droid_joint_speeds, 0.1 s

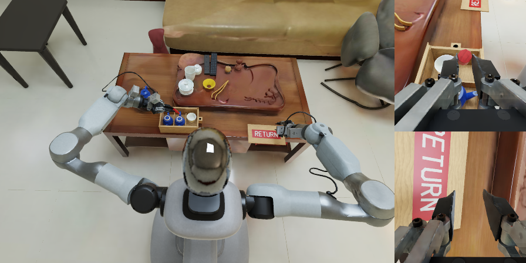R joints -44 -19 -2 109 22 8 -32, 465 -408 90, 55 29 -79, 81 6 59, 30. L joints 125 25 -86 -86 -75 0 65, 493 171 184, 8 -88 -48, -100 -9 0, 14. Camera -157 22 1176, 47 1 -88, 4 -100 1

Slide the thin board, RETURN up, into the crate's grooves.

[0.30, -0.34, -1.11, 0.23, -0.65, 0.51, 1.47, 0.67, 0.00, 0.00, 0.00, 0.00, 0.00, 0.00, 0.00, 0.91]
